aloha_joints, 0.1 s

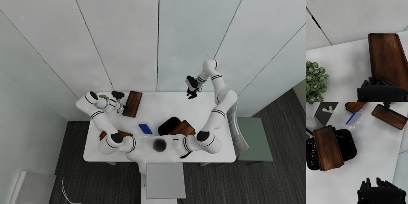R joints 68 71 -107 -46 -94 -107 87, 391 -234 279, -9 24 -97, 94 35 0, 17. L joints -71 -63 19 -90 -24 12 72, 408 275 89, 41 -10 -91, -24 -97 0, 6. Camera -186 23 1305, 46 1 -89, -1 -100 -2
[-1.230, -1.096, 0.326, -1.576, -0.411, 0.211, 1.254, 0.09, 1.191, 1.240, -1.872, -0.803, -1.637, -1.865, 1.520, 0.28]

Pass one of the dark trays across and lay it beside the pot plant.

[-1.175, -1.099, 0.331, -1.539, -0.328, 0.215, 1.145, 0.00, 1.192, 1.238, -1.878, -0.803, -1.631, -1.862, 1.521, 0.29]
